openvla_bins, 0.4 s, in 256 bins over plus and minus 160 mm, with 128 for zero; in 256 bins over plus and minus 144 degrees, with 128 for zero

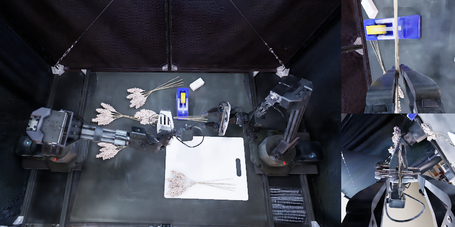R 137 25 899, -100 0 -4, -3 85 52, 42. L -3 18 897, 26 -39 88, -2 91 41, 2. Camera 971, 0 -34 -94

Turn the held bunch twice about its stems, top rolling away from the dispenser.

128 128 129 128 128 128 129 128 128 128 128 128 128 0
